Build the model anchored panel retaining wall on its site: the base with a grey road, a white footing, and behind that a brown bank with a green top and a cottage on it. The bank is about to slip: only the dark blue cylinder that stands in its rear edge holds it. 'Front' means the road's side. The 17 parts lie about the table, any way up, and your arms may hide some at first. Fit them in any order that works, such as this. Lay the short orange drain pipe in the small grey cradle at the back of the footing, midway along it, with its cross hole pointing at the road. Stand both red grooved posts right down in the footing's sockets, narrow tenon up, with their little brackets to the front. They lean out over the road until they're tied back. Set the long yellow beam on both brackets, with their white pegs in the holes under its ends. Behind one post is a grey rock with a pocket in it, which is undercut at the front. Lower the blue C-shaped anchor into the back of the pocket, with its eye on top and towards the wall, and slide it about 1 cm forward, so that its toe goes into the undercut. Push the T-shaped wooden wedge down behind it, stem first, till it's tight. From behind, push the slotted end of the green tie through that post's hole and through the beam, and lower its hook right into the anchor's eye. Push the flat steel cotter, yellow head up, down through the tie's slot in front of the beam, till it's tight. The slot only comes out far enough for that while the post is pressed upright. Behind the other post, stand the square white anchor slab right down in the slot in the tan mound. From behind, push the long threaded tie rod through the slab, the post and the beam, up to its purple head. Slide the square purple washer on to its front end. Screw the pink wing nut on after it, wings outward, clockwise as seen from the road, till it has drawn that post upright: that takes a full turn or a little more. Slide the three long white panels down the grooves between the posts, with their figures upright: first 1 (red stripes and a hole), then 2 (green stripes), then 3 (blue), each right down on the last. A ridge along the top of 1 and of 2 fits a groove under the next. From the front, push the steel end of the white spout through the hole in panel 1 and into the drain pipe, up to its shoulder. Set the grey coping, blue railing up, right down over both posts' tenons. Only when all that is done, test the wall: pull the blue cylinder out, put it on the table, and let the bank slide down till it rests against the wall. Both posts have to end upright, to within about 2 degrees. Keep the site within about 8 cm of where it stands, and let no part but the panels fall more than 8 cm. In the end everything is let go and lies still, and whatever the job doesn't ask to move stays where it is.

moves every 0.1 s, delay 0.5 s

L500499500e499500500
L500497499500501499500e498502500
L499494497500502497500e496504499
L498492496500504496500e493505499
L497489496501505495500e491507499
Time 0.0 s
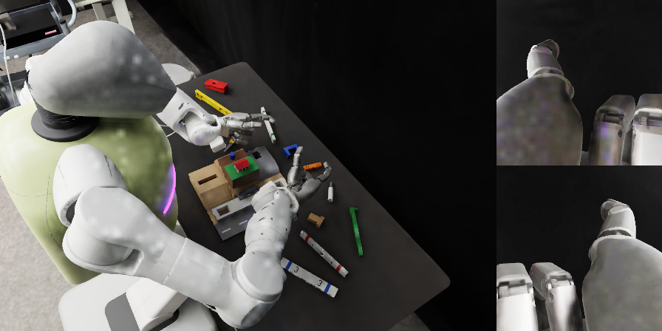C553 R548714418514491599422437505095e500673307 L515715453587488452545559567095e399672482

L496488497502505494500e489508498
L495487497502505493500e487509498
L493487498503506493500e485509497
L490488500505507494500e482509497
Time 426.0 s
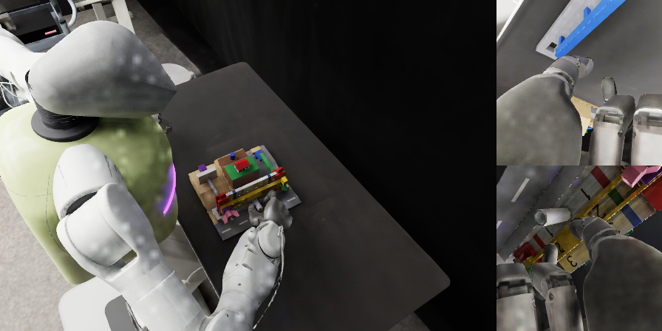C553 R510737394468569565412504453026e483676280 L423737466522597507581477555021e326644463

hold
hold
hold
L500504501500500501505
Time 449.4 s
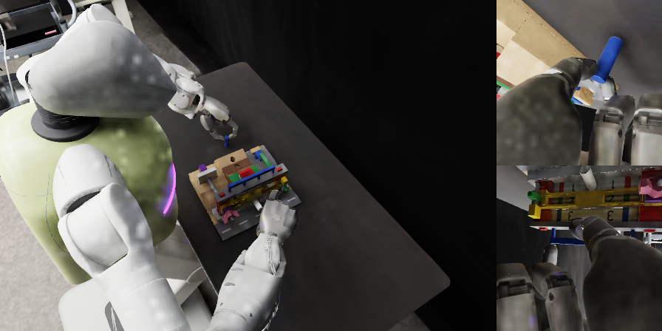C553 R517717379511572568448563442027e479658268 L483743466523588458589499546013e390650490

L500500501501500500514
L500500501501500500508
L500500500500500500505
hold
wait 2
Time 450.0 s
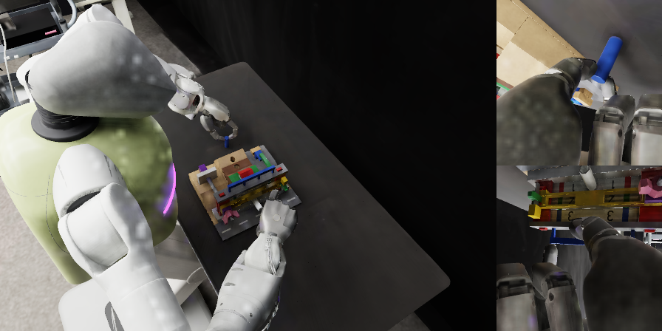C553 R517717379511572568448563442027e479658268 L483744466523588459589499546013e390650490

L499500501500500500510
L498500502500500500510
L498493503500500500506
L499485503
L499482504
L498483504
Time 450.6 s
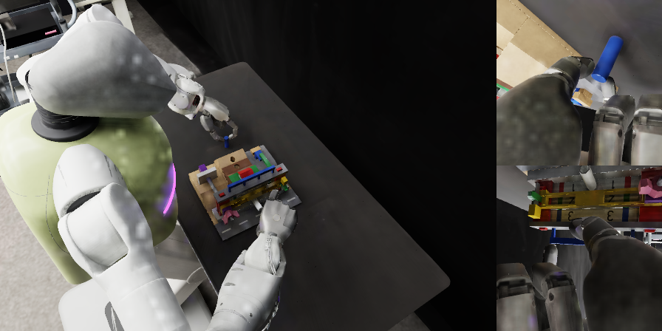C553 R517717379511572568448563442027e479658268 L483744466523588459589498546019e390650490

L499478502501500500517
L500473501500500500517
L501470502500500500509
L500470502
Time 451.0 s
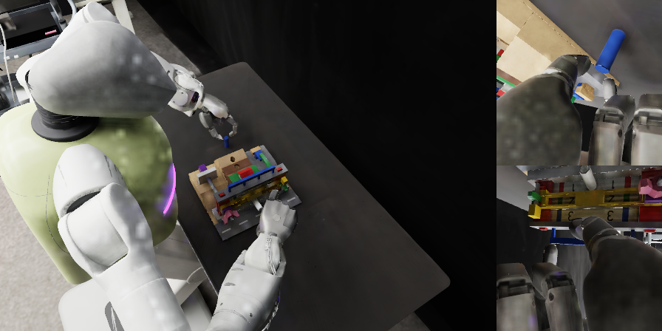C553 R517717379511572568448563442027e479658268 L482740467523588458589499546026e387648490

L500483501
L500496501
hold
hold
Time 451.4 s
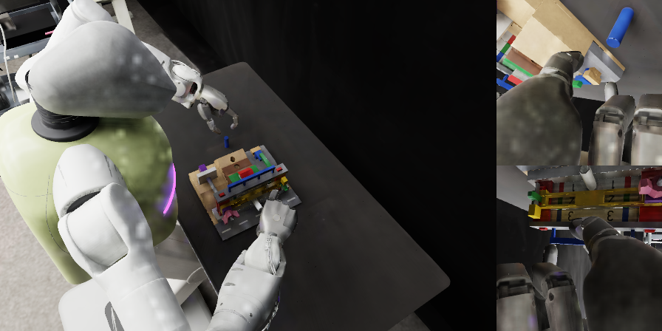C553 R517717379511572568448563442027e479658268 L482730467523588458589499546041e382644490

hold
hold
hold
hold
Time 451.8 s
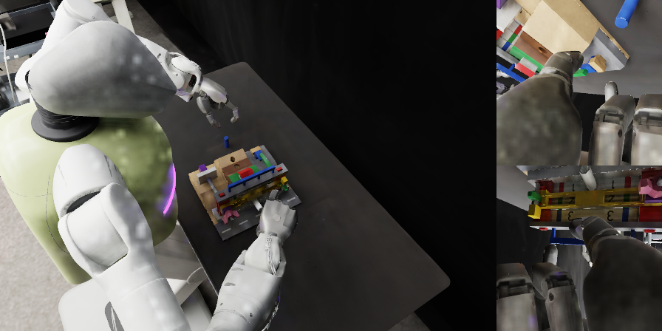C553 R517717379511572568448563442027e479658268 L482724468523588459589498546042e379642490

hold
hold
hold
hold
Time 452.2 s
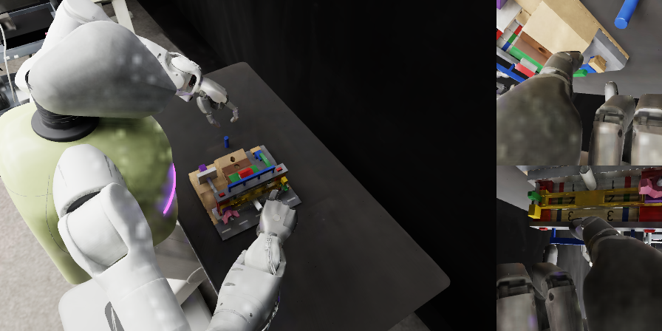C553 R517717379511572568448563442027e479658268 L482724468523588459589498546042e379642490

hold
hold
hold
hold
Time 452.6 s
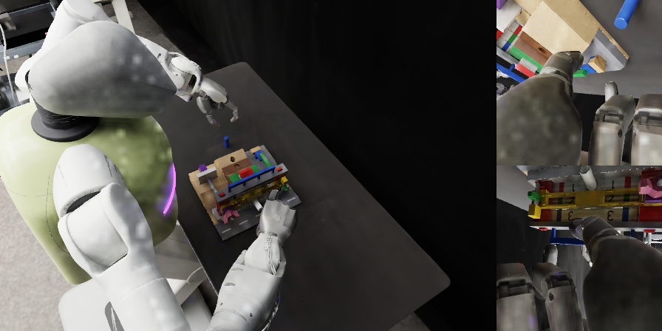C553 R517717379511572568448563442027e479658268 L482724468523588459589498546042e379642490

done
